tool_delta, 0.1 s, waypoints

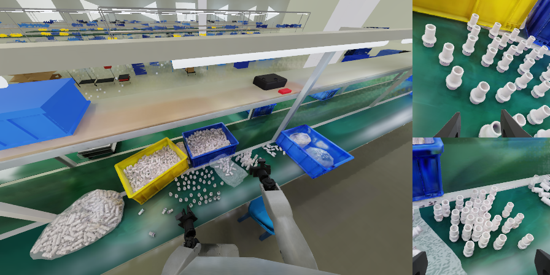R 378 752 438, 10 44 89, 99 -17 -3, 89. L -132 899 191, -31 36 88, 82 -37 44, 33. Base. Camera 981, 0 72 69, 100 -1 0

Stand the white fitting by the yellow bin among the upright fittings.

R500501500500500500500 L515482502508497486501 B500500501
